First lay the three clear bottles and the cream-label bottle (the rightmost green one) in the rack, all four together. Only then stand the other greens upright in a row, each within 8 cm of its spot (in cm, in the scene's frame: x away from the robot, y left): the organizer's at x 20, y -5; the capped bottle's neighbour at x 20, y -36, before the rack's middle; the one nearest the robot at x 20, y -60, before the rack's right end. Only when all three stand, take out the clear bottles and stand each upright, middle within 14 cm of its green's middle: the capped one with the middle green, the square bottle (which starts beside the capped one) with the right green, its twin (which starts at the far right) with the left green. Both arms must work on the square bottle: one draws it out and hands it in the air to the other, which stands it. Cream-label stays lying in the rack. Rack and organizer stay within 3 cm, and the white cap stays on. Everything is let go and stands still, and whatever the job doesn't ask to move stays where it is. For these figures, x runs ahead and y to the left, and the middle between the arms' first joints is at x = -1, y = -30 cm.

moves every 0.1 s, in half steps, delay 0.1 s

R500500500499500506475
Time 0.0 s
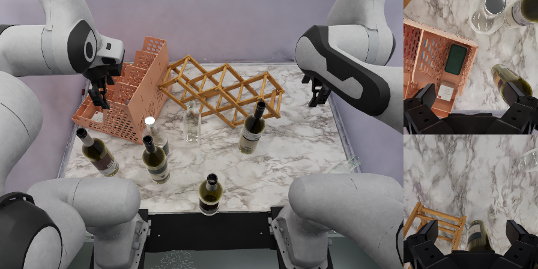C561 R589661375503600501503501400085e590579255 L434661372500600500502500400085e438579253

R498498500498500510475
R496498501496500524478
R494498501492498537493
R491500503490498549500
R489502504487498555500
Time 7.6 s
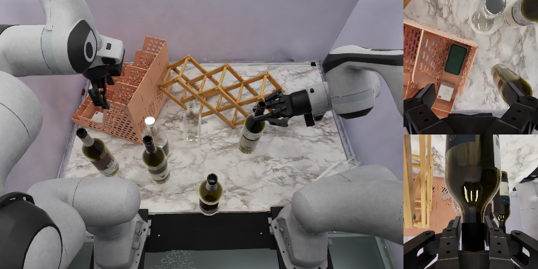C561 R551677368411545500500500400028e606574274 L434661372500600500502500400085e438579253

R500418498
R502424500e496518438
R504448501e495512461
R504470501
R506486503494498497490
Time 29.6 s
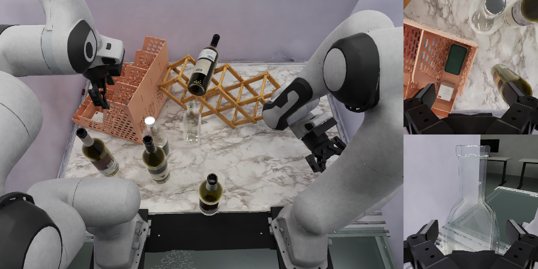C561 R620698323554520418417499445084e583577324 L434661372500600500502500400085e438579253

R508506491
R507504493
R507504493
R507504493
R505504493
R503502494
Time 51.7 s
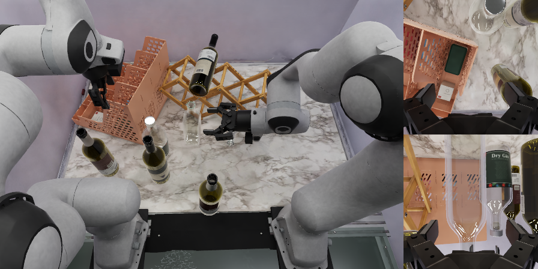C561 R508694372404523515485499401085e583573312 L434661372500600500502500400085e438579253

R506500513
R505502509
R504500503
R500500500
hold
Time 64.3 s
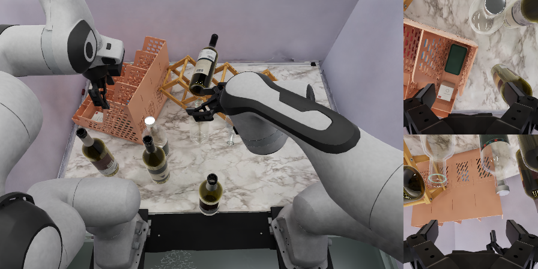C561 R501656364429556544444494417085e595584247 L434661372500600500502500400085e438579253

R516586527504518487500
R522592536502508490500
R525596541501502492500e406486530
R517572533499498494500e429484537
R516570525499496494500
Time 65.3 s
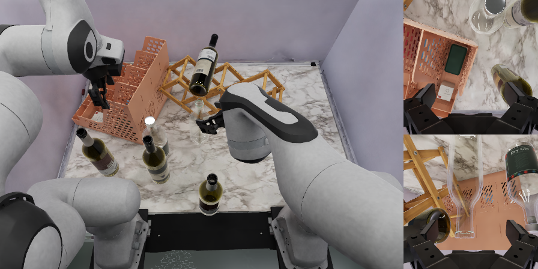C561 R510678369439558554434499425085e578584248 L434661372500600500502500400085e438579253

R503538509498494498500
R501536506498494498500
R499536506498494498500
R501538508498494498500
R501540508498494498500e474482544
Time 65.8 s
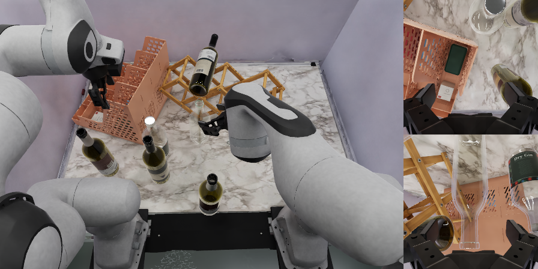C561 R511681370439558554434500425085e575583250 L434661372500600500502500400085e438579253

R501538508498494498500e476480545
R499534506498494498500
R495528505496494497500
R493524505498494500500
R493520507498494500500
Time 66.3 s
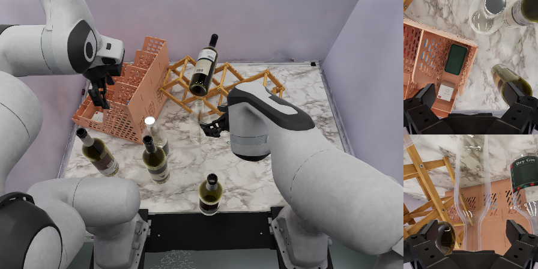C561 R512684370439558554434500425085e574582252 L434661372500600500502500400085e438579253

R493518507498494500500
R495518507
R495514503
R494508501
R492500501
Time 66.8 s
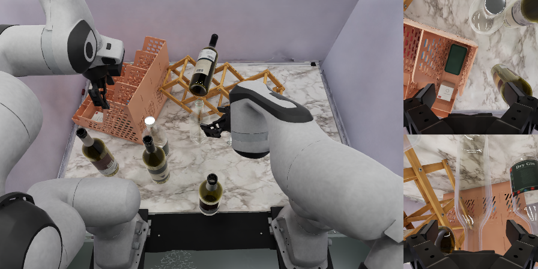C561 R512687371438559552435499424085e573581255 L434661372500600500502500400085e438579253

R492494501
R496494501
R502496500
R504498501
R506498501
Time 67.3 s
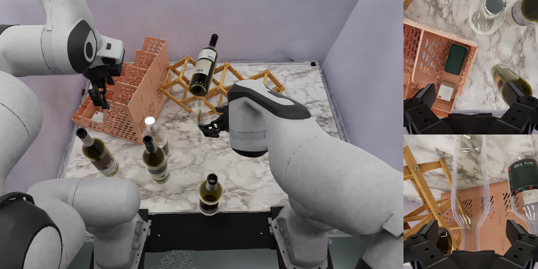C561 R511687371438559551436499423085e572580257 L434661372500600500502500400085e438579253

R506498501
R506498501
R506498501
R504498501
R504498501
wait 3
R495508505502502500500
R486518510502504500500
R474532520
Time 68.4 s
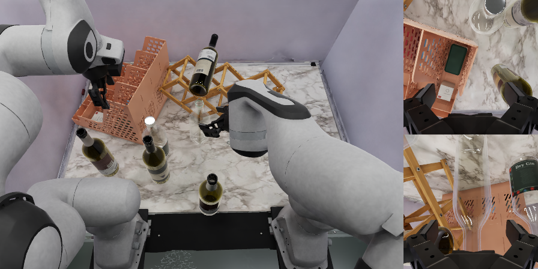C561 R511687371438559552435499424085e571580257 L434661372500600500502500400085e438579253

R465540526500504500500
R465536525
R461536524
R462534520497498506500e461490562
R462534518497498506500e462494556
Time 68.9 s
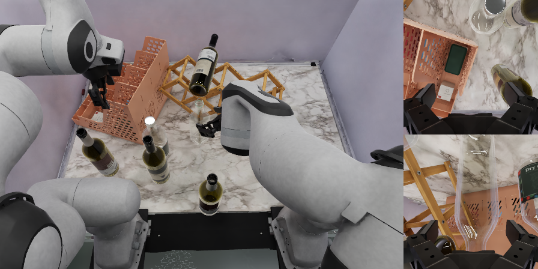C561 R509692375442559555433502426085e563581261 L434661372500600500502500400085e438579253

R467530515497496506500
R472522511
R472516509
R472516507e478502523
R471518505497498506500e474506520
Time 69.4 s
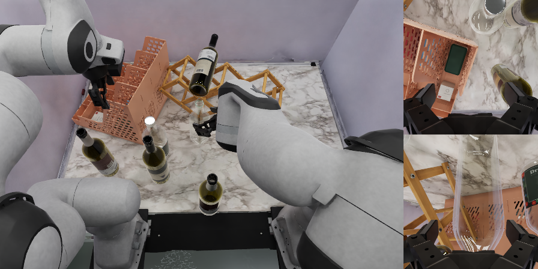C561 R506697378441560555433502426085e557582266 L434661372500600500502500400085e438579253

R472518507
R477510506
R481504505
R484498501499500506500e490506498
R486498500499500506500e492506497
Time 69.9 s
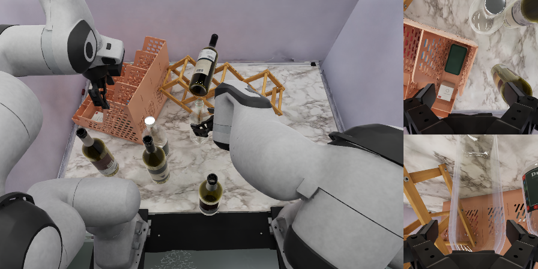C561 R504699379441560554433502425085e553583268 L434661372500600500502500400085e438579253

R486498500499500506500
R486498500
R490498500
R494498501
R498498502
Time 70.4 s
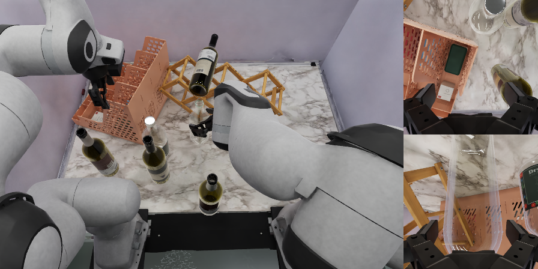C561 R503699378440559553434500425085e553583268 L434661372500600500502500400085e438579253

hold
hold
hold
hold
hold
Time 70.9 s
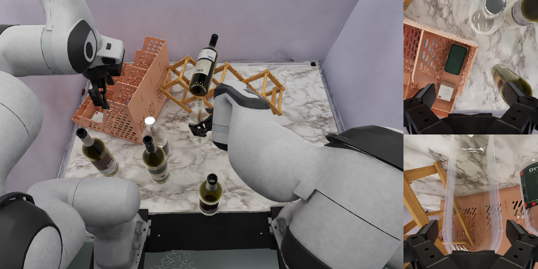C561 R502699379440559554433500425085e552584268 L434661372500600500502500400085e438579253

hold
hold
R500500498500500500460
R500500498500500500460
R500500498500500500460
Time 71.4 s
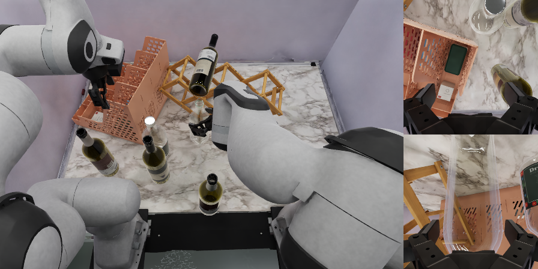C561 R502699379440559554433500426074e552584267 L434661372500600500502500400085e438579253

R500500498500498500460
R500500498500498500460
R500500498500498500460
R500500498500498500460
hold
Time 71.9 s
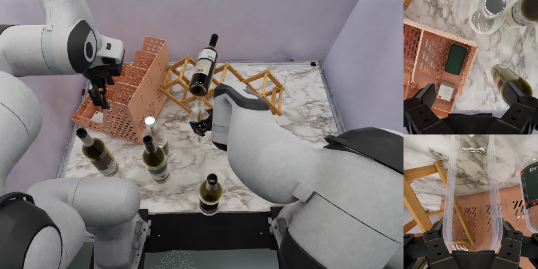C561 R502699379440559554433500425060e552584267 L434661372500600500502500400085e438579253

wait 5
R502488498
R502476498
R502450500
R498424500e551490462
R498426500e549492462
R498434500
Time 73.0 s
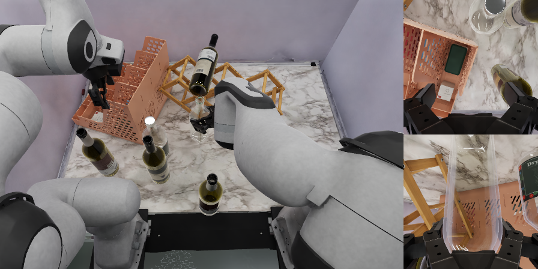C561 R503693379438559553435500424060e556583265 L434661372500600500502500400085e438579253

R500458500
R502472502500506498490
R505482505500506498490
R505486505501506496490
R505484507503506496490
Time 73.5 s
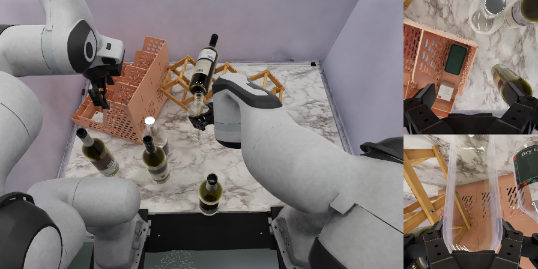C561 R502688378438559552435498424060e560582263 L434661372500600500502500400085e438579253

R505484507503506496490
R501484506
R497486504
R495488503
R495494503
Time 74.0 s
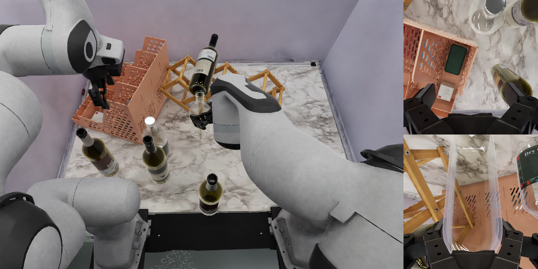C561 R503687378440559554433500425060e560582261 L434661372500600500502500400085e438579253

R497498504
hold
hold
R502504502
R498502502499498496490
R496500501500498490490
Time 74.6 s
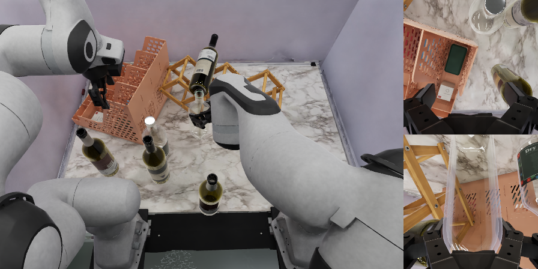C561 R502686378440559554433501425060e560583260 L434661372500600500502500400085e438579253

R480498499504496476490
R463496494506492466490
R444500484507486459490
R431502478505480456490
R432506472505474456490
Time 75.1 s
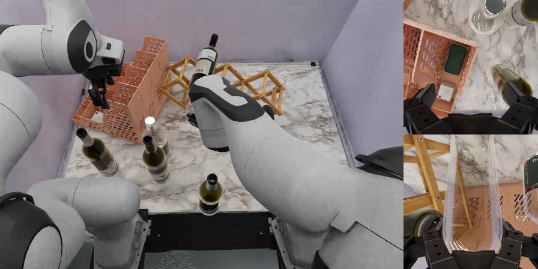C561 R499684378450566556438518423060e560582261 L434661372500600500502500400085e438579253

R440510471503472458490
R455512466503468460490
R466516462502466462490
R479518454502462464490e557452662
R487522443502458464490
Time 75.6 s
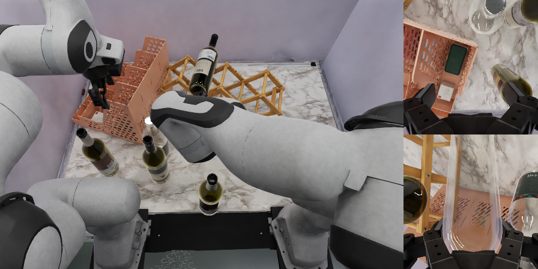C561 R491681373460573556460540418060e564577273 L434661372500600500502500400085e438579253

R497524437502456464490
R505528438504456464490
R514526440506456466490
R522520443510456467490
R530512442514456468490
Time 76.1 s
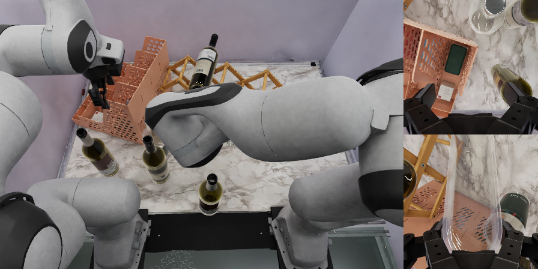C561 R491683364463578550490550414060e571573287 L434661372500600500502500400085e438579253

R534506443516454468490
R542504444520454469490
R550504448522452469490
R557504451523452471490
R561504454525452472490
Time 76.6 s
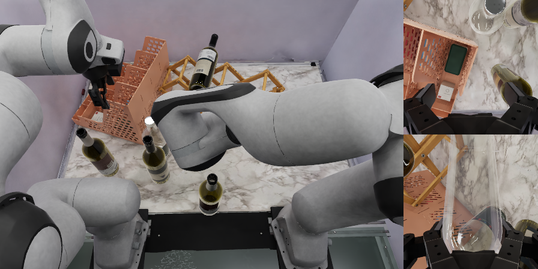C561 R496684357465581548523557421060e575572285 L434661372500600500502500400085e438579253

R559504461525450474490
R556506467524450476490
R543506475519462483490
R540508482519462483490
R535508488521460483490
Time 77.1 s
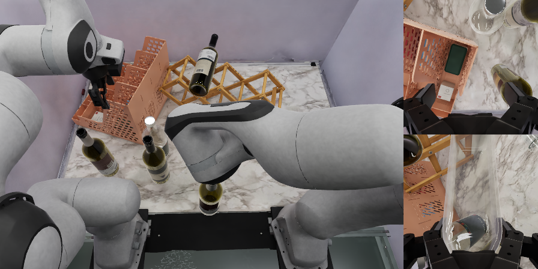C561 R504685353465580549549560437060e581572277 L434661372500600500502500400085e438579253

R530508489519464483490
R530510491519464483490
R529508495519464483490
R525508498519466485490
R525508506514472488490
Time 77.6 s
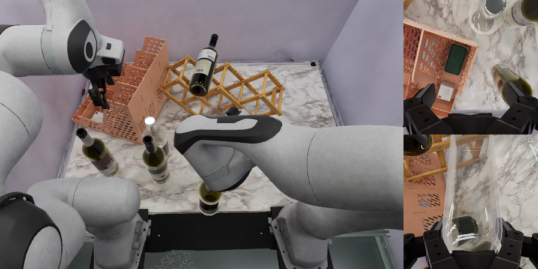C561 R507685352463578550564561453060e584573271 L434661372500600500502500400085e438579253

R526510513514478490490
R524508512510484491490
R521508510509488493490e496512465
R517506505507490493490
R512508502505492495490
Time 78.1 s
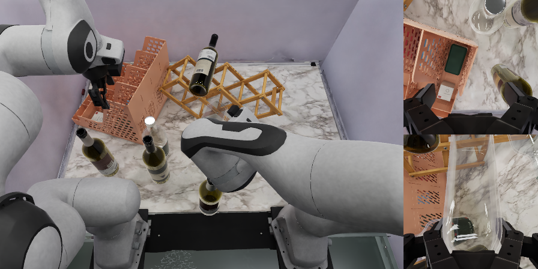C561 R509686354461577551570560462060e585575266 L434661372500600500502500400085e438579253

R504504501502494498490
hold
hold
hold
hold
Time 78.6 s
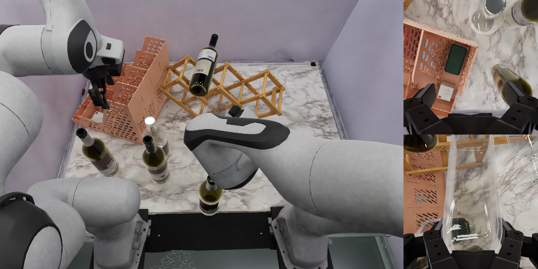C561 R510687354461577550572560464060e584575265 L434661372500600500502500400085e438579253

hold
hold
hold
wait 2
R504506513
R509510528
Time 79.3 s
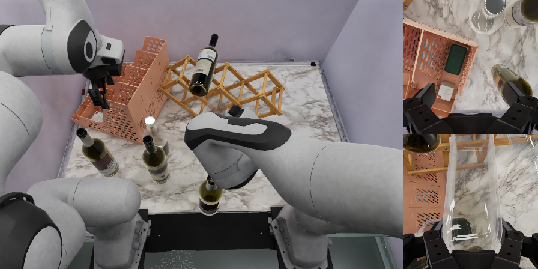C561 R510686354460577551572560465060e583576264 L434661372500600500502500400085e438579253

R515526553509500497490
R520538572515500496490
R518532562515500494490e396556421
R522532573523502494490e377580410
R523528577528502493490
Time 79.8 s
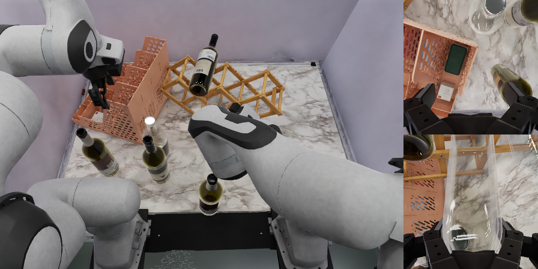C561 R512692362461576552573560467060e572580258 L434661372500600500502500400085e438579253

R514516559523500496490
R517512568525502494490
R518510574527502495490
R510506559523502496490
R511504567521500495490e417596465
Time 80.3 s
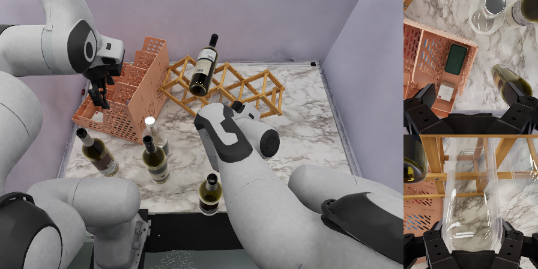C561 R516698374463569562575562475060e552594248 L434661372500600500502500400085e438579253

R511498569519502497490
R508494562516500499490
R508492560512502500490
R505490552506502501490
R503488543e466530510
